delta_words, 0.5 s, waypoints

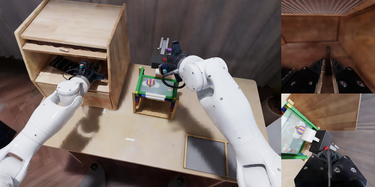R 109 519 520, -28 57 77, -20 -82 53, 0. L -212 664 614, 25 30 92, 97 1 -26, 14. Camera 861, 0 83 56, 100 0 0

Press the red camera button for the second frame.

R left 2 down 14 away 1 tipaway 0 L tipaway 0 close 14
